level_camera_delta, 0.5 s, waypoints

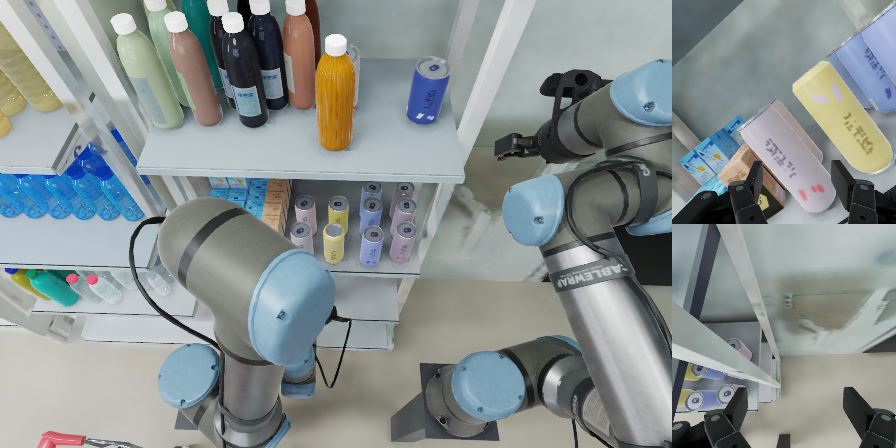R 362 557 501, 1 87 49, 100 2 -5, 88. L -73 905 450, 3 0 100, 79 61 -2, 67. Camera 983, 1 85 53, 100 -1 0

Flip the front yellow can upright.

L531502491504500629501
